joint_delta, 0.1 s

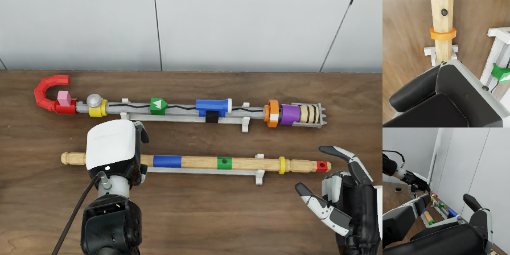R joints 2 -5 -3 -24 8 11 -3, 415 -181 192, 50 84 21, 80 -54 26, 56, tips -10 118 183, -8 193 178, -16 124 109, -30 128 112, -51 130 118. L joints -23 -15 1 -14 102 16 -52, 491 97 66, 16 -37 -92, 98 -3 18, 46, tips 50 127 170, 46 192 165, 39 129 100, 54 130 101, 76 130 103. Camera 150 8 844, 46 0 -89, 1 -100 0

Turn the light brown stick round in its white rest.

R500500500500500500500498t500500500i500500500 L505496500504502503509498t500500500
